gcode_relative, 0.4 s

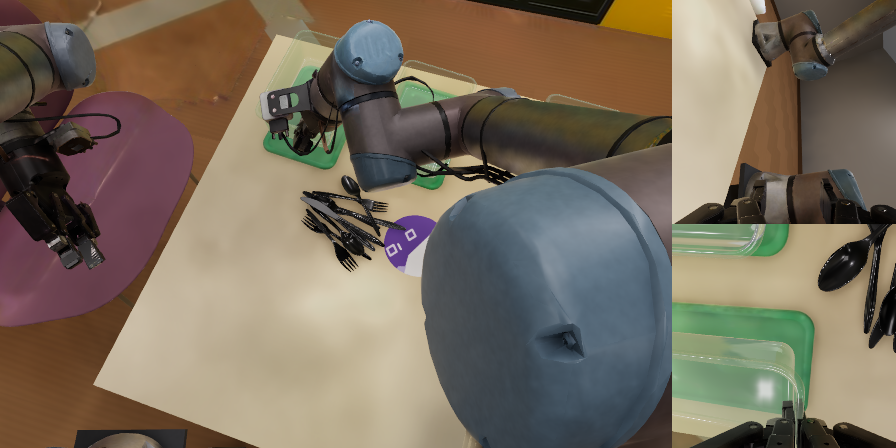R 565 51 92, 30 34 -89, -92 35 -17, 3. L 287 333 187, -80 -53 -27, -35 6 93, 46. Camera 67 -5 769, 42 -1 -91, -1 -100 0

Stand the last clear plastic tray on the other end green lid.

T1 G91 G1 X0.4 Y-0.2 Z-6.5 A0.0 B0.0 C0.0 S0.4
T2 G91 G1 X0.0 Y0.0 Z0.0 A0.0 B0.0 C0.0 S46.3
